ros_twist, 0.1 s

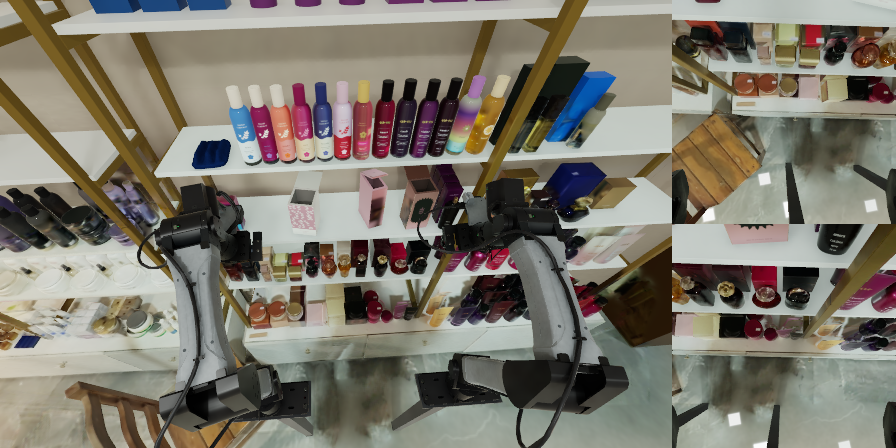R 286 -276 179, 53 1 -85, 4 -100 1, 98. L 270 298 205, 48 1 -88, 3 -100 1, 98. Camera -124 72 735, 66 -3 -75, -6 -100 -2

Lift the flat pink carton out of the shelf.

right_twist: {linear: {x: 0.085, y: 0.078, z: -0.052}, angular: {x: 0.06, y: -0.49, z: 0.13}}
right_gripper: {position: 0.098}
left_twist: {linear: {x: 0.000, y: 0.000, z: 0.000}, angular: {x: 0.00, y: 0.00, z: 0.00}}
left_gripper: {position: 0.098}
